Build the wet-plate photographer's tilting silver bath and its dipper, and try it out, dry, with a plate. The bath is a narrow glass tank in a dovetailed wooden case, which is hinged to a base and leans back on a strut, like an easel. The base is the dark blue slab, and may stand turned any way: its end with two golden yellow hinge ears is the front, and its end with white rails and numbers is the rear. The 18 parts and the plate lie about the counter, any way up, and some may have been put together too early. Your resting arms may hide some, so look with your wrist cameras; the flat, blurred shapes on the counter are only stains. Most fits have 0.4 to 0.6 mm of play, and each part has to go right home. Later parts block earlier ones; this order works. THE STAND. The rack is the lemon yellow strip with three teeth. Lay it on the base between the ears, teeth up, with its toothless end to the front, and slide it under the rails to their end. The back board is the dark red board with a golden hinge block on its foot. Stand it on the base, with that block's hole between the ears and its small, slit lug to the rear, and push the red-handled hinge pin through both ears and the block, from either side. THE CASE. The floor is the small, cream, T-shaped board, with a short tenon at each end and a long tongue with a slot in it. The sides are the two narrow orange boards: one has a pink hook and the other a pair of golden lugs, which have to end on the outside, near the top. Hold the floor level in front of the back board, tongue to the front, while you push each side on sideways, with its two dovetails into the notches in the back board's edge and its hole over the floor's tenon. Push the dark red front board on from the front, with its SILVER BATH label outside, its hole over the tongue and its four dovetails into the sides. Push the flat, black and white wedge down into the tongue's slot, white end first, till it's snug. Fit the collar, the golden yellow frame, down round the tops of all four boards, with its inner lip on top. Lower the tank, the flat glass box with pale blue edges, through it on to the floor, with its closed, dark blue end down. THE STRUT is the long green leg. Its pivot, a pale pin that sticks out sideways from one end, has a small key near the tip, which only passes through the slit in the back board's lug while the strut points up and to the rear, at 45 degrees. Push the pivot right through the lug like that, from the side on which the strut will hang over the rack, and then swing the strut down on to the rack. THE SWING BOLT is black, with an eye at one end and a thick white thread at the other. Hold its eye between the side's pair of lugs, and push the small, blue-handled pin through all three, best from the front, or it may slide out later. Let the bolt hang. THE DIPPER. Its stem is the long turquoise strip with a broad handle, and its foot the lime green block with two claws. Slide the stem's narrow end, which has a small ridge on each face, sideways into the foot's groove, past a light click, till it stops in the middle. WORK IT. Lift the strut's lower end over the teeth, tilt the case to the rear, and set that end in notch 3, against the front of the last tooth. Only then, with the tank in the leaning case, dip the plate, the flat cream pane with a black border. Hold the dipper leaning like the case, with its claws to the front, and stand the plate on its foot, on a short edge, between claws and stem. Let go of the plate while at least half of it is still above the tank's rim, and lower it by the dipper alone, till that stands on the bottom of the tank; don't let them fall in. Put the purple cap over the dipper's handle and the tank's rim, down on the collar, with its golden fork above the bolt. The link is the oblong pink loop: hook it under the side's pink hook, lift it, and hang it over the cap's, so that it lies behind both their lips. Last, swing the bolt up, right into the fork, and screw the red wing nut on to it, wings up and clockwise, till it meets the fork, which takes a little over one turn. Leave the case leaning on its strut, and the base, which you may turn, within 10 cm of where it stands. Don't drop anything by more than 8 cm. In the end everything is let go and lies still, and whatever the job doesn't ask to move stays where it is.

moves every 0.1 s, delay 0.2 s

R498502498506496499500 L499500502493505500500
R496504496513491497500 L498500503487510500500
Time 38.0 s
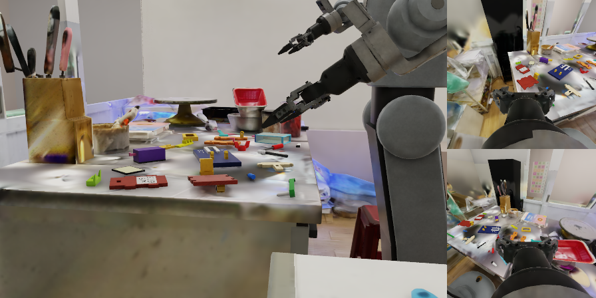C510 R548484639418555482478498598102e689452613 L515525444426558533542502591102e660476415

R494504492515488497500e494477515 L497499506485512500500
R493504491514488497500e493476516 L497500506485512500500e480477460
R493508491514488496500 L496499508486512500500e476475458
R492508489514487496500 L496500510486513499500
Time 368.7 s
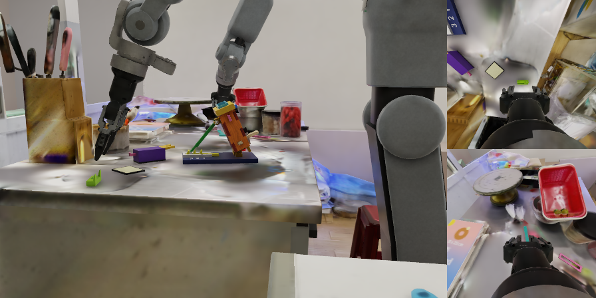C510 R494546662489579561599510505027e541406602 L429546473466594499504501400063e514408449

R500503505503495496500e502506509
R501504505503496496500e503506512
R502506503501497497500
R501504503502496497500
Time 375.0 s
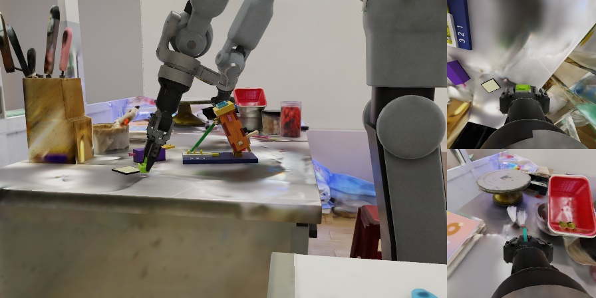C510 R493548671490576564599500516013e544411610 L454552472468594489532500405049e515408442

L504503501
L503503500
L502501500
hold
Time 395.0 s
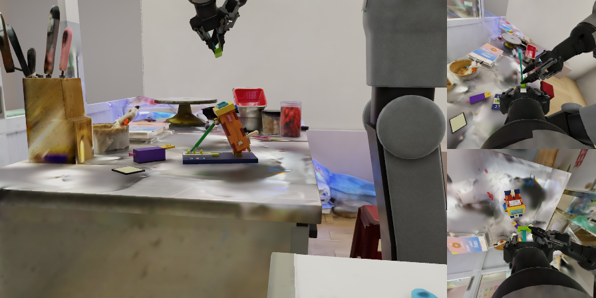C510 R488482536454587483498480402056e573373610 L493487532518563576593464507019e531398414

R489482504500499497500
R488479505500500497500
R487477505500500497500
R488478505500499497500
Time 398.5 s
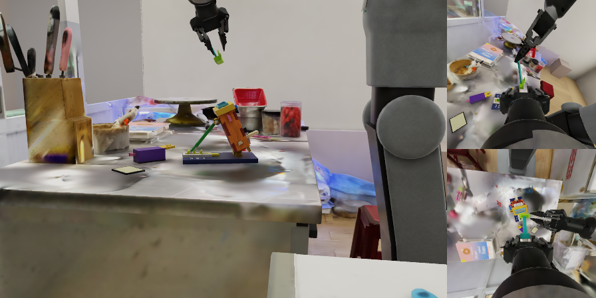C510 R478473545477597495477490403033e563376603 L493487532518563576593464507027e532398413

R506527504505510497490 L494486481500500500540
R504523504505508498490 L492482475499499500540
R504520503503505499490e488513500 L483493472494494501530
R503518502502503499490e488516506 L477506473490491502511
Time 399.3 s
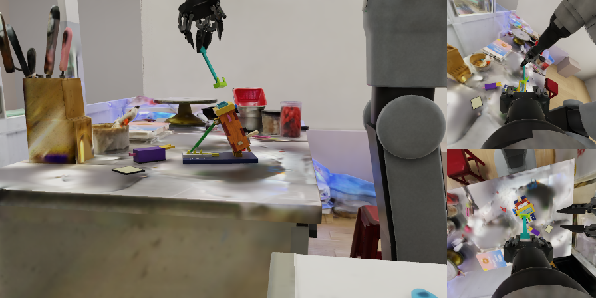C510 R480487547481598506461498408033e555383601 L484485516510572569592467522067e537394411

R503510500e493514508 L477524484492493501500
R504505499 L478526486493493501500
L479528487493494501500e490496519
L479529488493494501500e489496522
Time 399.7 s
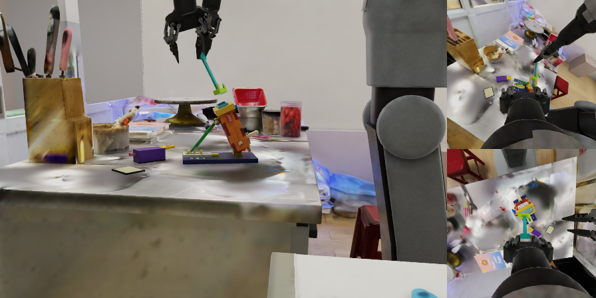C510 R480490547481598506461498408033e553386603 L474495510502580560590472534067e535391417

L478529488493494502500
Re497507505 L479529488494494501500
Re497508505 L480529490495494501500
L479530491494494502500e487505520
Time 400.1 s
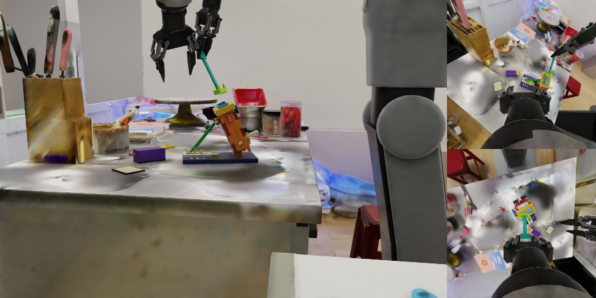C510 R480490547481598507461499408033e553387603 L466507506496585553587477544067e530392423

L480530491494494501500e486505522
L480530492494495502500
L480531491494494502500
L482530493495494502500
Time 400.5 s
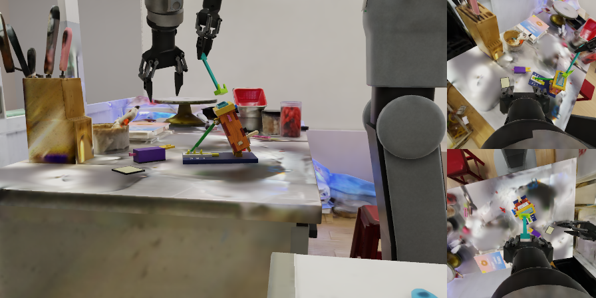C510 R481491547481598506462498408033e553388604 L457521502489589544583484554067e524396431

L481531494494494502500
L482531495494494502500e487513522
L484528497495494502500e488512522
L488518496496496502500
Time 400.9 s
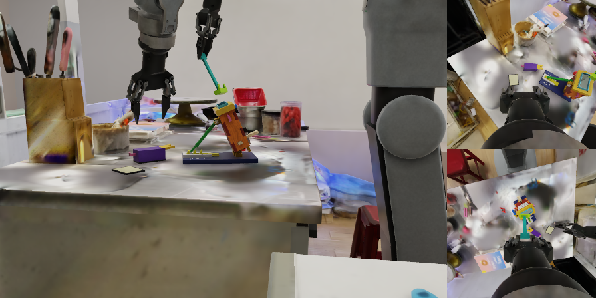C510 R480491547481598506462498408033e553388605 L451532500484592537578490561067e520401436

L491515497497497501500
L491515498497496501500
Re498505502 L493516498497496501500
Re498505502 L494512500498497501500
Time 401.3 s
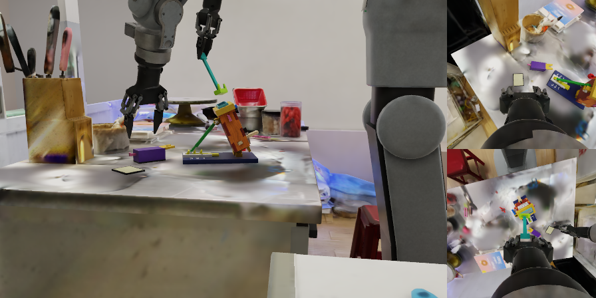C510 R480491547481598506462498408033e552389605 L446540499480593531575495566067e516404442

L495509501498498501500e497502513
L496507500e497500513
L496506499498499501500
L496505497
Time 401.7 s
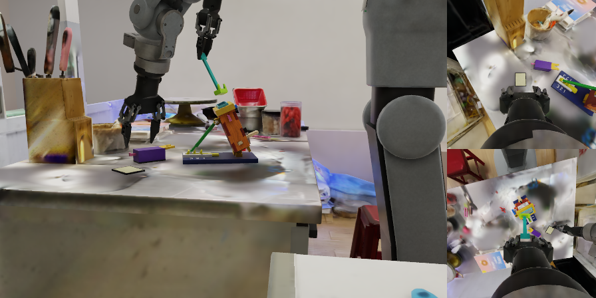C510 R480491547481598506461498408033e552389605 L445544499478593528573497568067e515407445

L498505500499499501500
L497505499
L498505501499499500500
L498504501
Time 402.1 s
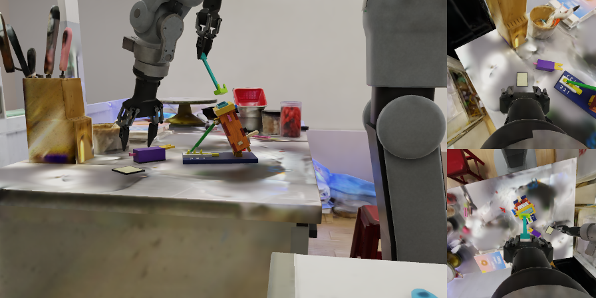C510 R480491547481598506462498408033e552389605 L443546498476594526571499570067e514408447

L498501501
hold
hold
hold
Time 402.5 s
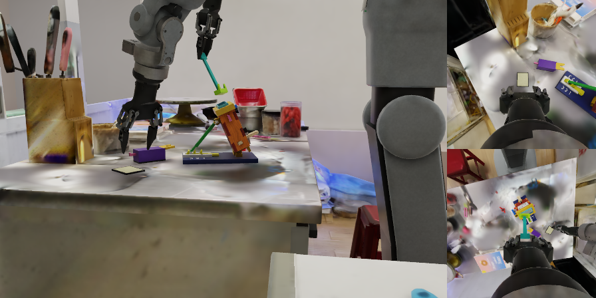C510 R481491547481598506462498408033e552390605 L443547498476594525571499571067e513410448

hold
L499510502
L497518503499499501500
L498514502
L497510503
L495510503
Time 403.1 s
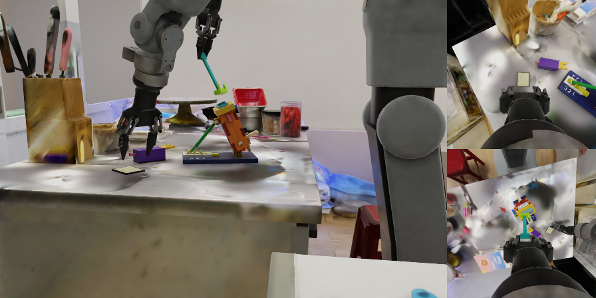C510 R481491547481598506462498408033e552390605 L442552499475594524570500571067e512413450

L497513503
L498506502
L497504502
L497505502
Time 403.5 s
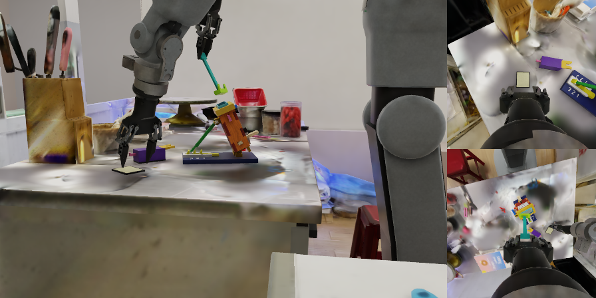C510 R481491547481598506462498408033e552390605 L442556499475594524570501571067e511416451

L498506502
L498505502
L497505503
L498505503
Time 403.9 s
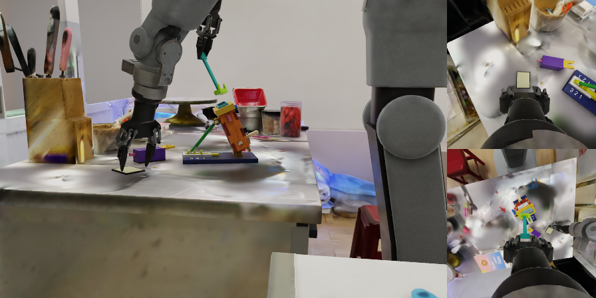C510 R481491547481598506462498408033e552390605 L441558500475594524570501571067e511418452

L498503502e499506496
L498501502501500500460e500504495
L499500499500500500460
L500500499500500500460
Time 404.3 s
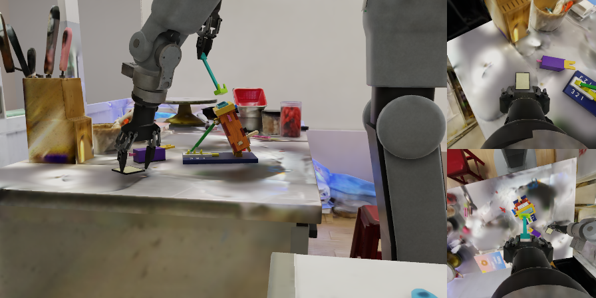C510 R481491547481598506462498408033e552390605 L441560501475594524570500571055e511420452

L500500499500500500460
L500500499500500500460
L500500499500500500460
hold
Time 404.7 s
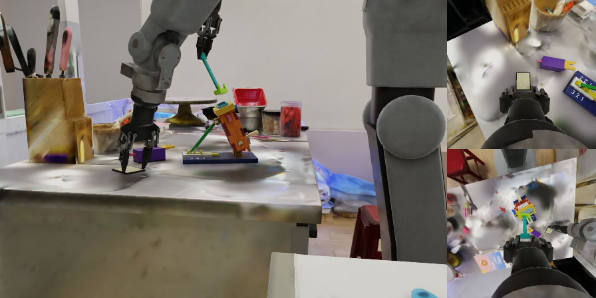C510 R481491547481598506462498408033e552390605 L440560501475594524570500571053e511419451

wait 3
L500492500
L500484500
L499472500
L501466499500501501490
L505469493498508504490
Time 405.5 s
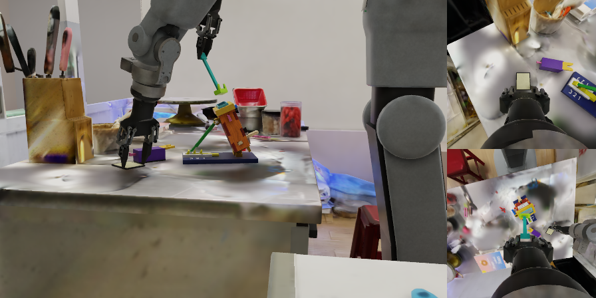C510 R481491547481598506462498408033e552390605 L440552501475594524571500571053e512413449

L510475487496515506490
L514479487496516506490
L515478489496516507490
L516478491495516507490
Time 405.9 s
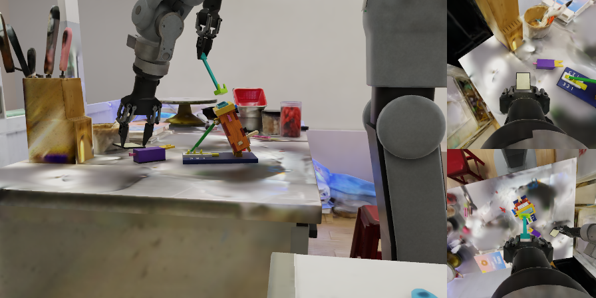C510 R481491547481598506462498408033e552390605 L443541496471592525583511555053e517402446

L518479491495516506490
L518479494495516507490e516477487
L519479494495516507490e516478487
L521479498496516506490
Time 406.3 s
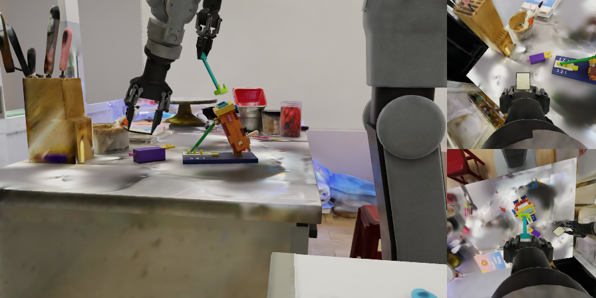C510 R481491547481598506462498408033e552390605 L448532492467591525591523535053e522393443

L520478498495516507490
L521479498494516507490
L522480501494516507490
L522480503494516507490
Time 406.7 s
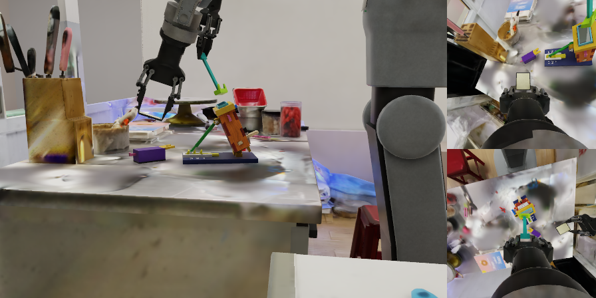C510 R481491547481598506462498408033e552390605 L456522491463589526593536508053e530382440

L523481503494516507490e519480497
L522481504494516507490e520481497
L522482505494515507490
L522482507493515507490
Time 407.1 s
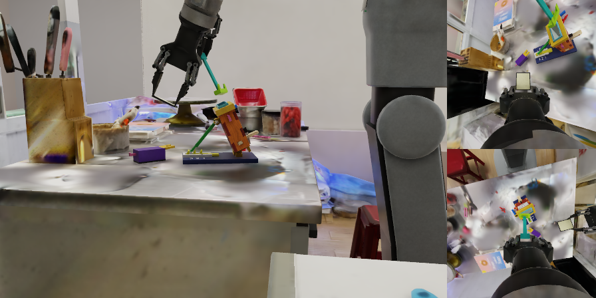C510 R481491547481598506462498408033e552390605 L463515492460588527588545485053e538374440

L523482508493516507490
L522482509493516507490e520485500
L522484509493515507490e519487497
L522484513493515507490
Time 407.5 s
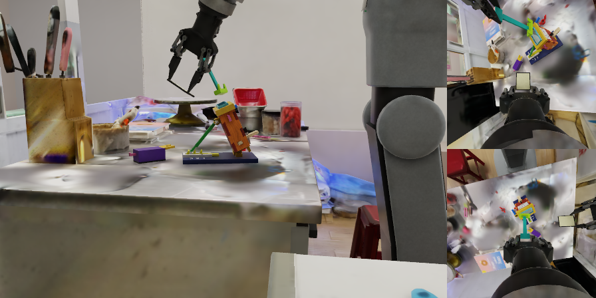C510 R481491547481598506462498408033e552390605 L471507494456586528576551461053e546367442

L522484513492515508490
L520485514492515508490
L520486514492515507490e514493496
L518486516491515508490e511496492
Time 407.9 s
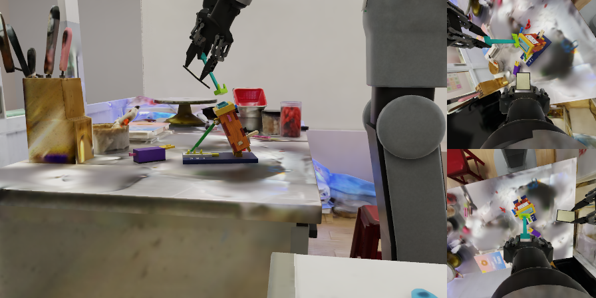C510 R481491547481598506462498408033e552390605 L480500499453584528559554440053e553361443

L518487518492514508490
L518489519492515507490
L516489518491515508490e508496503
L514490519491514508490e503499499
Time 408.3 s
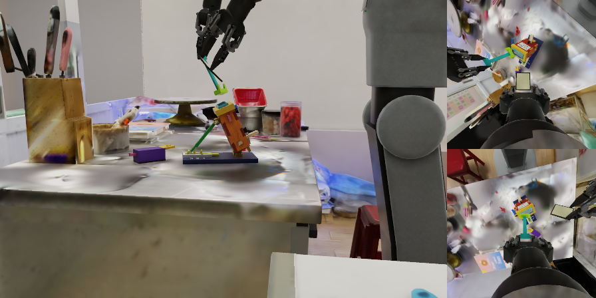C510 R481491547481598506462498408033e552390605 L487494507449581528535550420053e559358444

L515491521492514507490
L512492522491514508490
L510492521490514508490e498500507
L509494522490514508490e492503502
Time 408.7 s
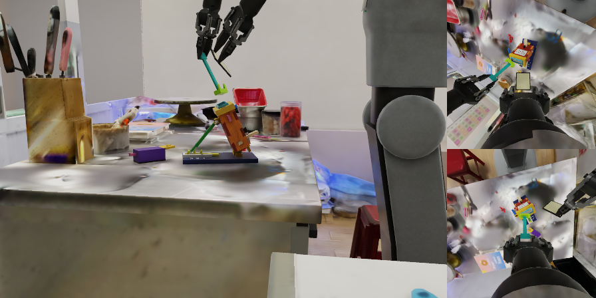C510 R481491547481598506462498408033e552390605 L492490515445579528511541409053e561357448

L509495525491514508490
L508498525490514508490
L505498525490514508490e490504515
L501498526490513508490e483507510
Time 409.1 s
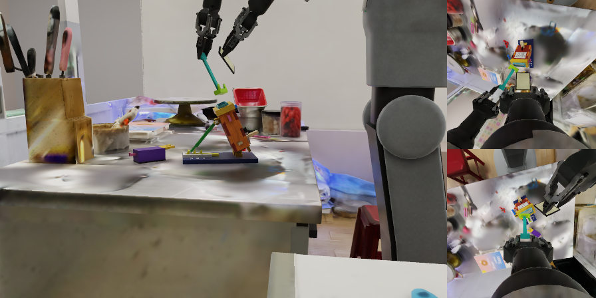C510 R481491547481598506462498408033e552390605 L495489523443577529491529405053e560357454

L500500528491513507490
L498501527491513508490
L496502524490511507490e487507520
L495503521492509506490e480511510
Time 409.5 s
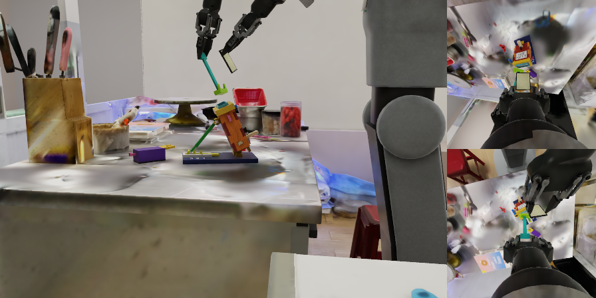C510 R481491547481598506462498408033e552390605 L495489535439574529467510406053e556358463

L495503522494508505490
L492505514496504503490
L489505509e476514494
L489505505e470517483
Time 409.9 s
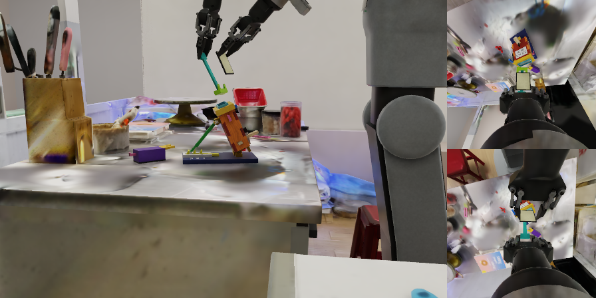C510 R481491547481598506462498408033e552390605 L494490541437572529459500409053e551361468

L495504504
L496502504
L495502503e482513487
L494503503e477517483
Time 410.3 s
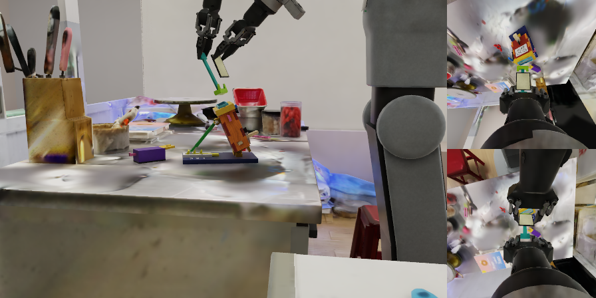C510 R481491547481598506462498408033e552390605 L490492542437572529459500409053e543367465

L496504503
L495502504
L494502503e484515488
L496502502e485514487
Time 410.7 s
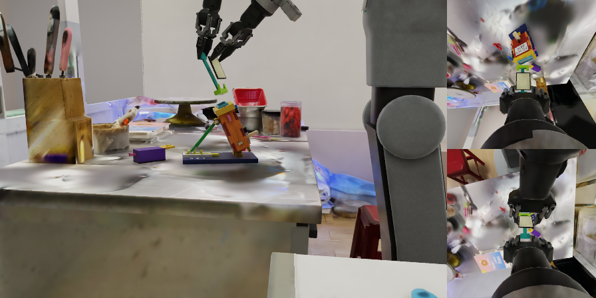C510 R481491547481598506462498408033e552390605 L489493543437572529459500409053e538370462

L500502502
L500499502
hold
hold
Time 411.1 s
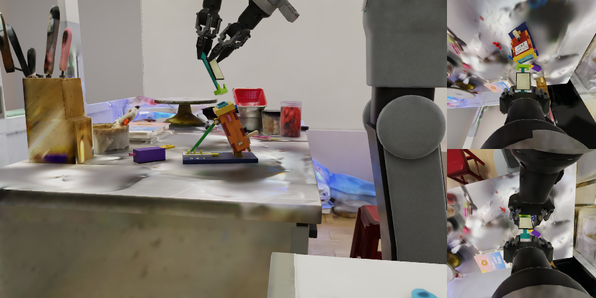C510 R481491547481598506462498408033e552390605 L488494544437572529459500409053e535373460

L499502502
L498504502
L498504502e487514492
L498504502e484518489
L500507502500500499490
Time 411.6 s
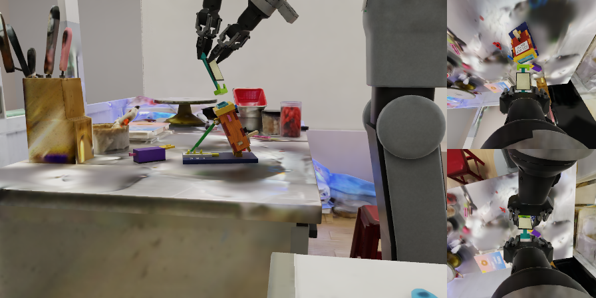C510 R481491547481598506462498408033e552390605 L487494544437572529459500409053e533375460

L500504502
L500503500e491512493
L501503500e488515491
L502504499
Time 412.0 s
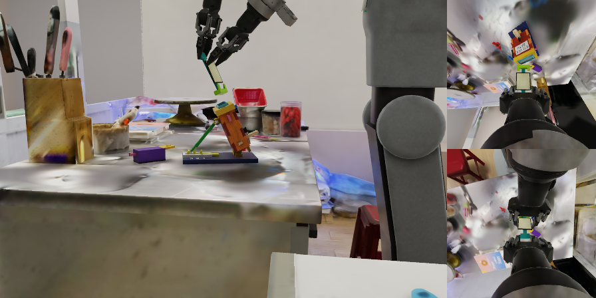C510 R481491547481598506462498408033e552390605 L486496545437572529459500409053e529380458

L502503500
L502503500
L502504499e491513493
L501504499e489515492
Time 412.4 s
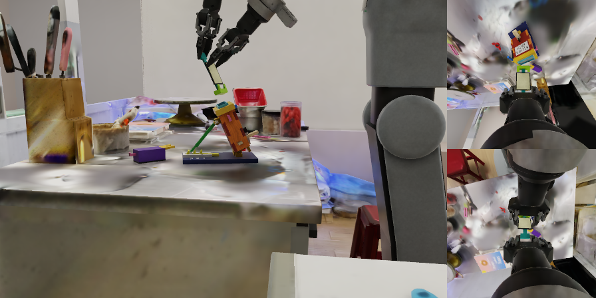C510 R481491547481598506462498408033e552390605 L487497545437572529459500409053e526383456

L503505499
L503503500
L502504500
L502504500e493512495
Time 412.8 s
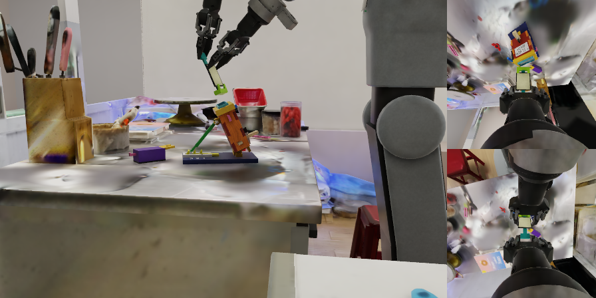C510 R481491547481598506462498408033e552390605 L487498544437572529459500409053e523388454

L501504499e492514494
L502504499
L502503500
L502502500
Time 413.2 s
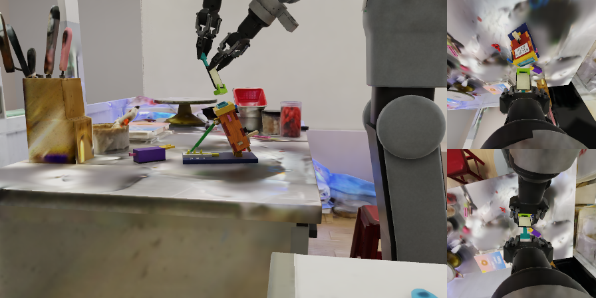C510 R480491547481598506462498408033e552390605 L488500544437572528459500409053e522390453

Le497505498
Le498504498
hold
hold
